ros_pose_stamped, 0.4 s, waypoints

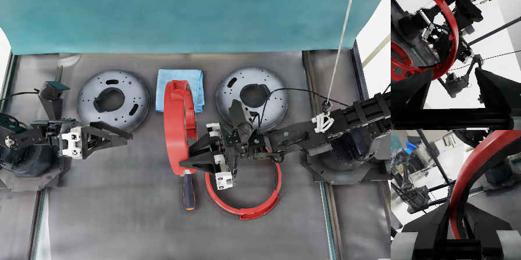R -90 2 294, -13 99 -8, 91 9 -41, 13. L -51 124 337, 0 -100 -1, -47 -1 88, 57. Camera -263 -14 958, 34 -2 -94, -2 -100 1
right_pose: {position: {x: -0.0901, y: 0.0015, z: 0.2937}, orientation: {x: -0.590, y: -0.438, z: -0.329, w: 0.593}}
right_gripper: {position: 0.0125}
left_pose: {position: {x: -0.0513, y: 0.1242, z: 0.3370}, orientation: {x: 0.690, y: -0.170, z: 0.170, w: 0.682}}
left_gripper: {position: 0.0568}

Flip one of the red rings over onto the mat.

right_pose: {position: {x: -0.0903, y: -0.0069, z: 0.3052}, orientation: {x: -0.572, y: -0.373, z: -0.332, w: 0.651}}
right_gripper: {position: 0.0000}
left_pose: {position: {x: -0.0513, y: 0.0648, z: 0.3406}, orientation: {x: 0.684, y: -0.181, z: 0.179, w: 0.684}}
left_gripper: {position: 0.0559}
